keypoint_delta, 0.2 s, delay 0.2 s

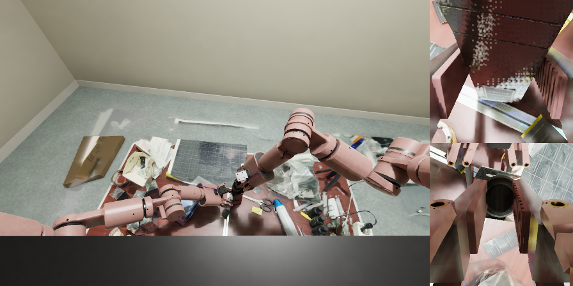R 86 643 302, -28 95 15, -27 -23 94, 18. L 78 797 312, 72 66 21, 28 0 -96, 42. Base. Camera 868, -1 79 61, 100 1 0

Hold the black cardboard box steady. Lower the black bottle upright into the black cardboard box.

R501509500495497516504505483 L498502499498502505500502497 B500500500
